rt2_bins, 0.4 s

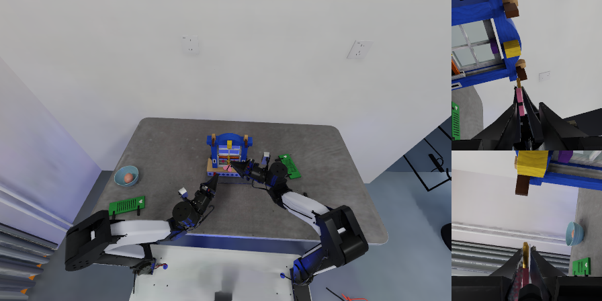R 339 -15 270, 38 92 4, 12 0 -99, 5. L 269 44 269, 89 -43 15, -21 -8 97, 21. Camera -105 -5 890, 64 3 -77, 5 -100 1

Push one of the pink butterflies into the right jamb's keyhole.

0 128 128 127 128 127 128 255 127 118 126 114 137 134 191
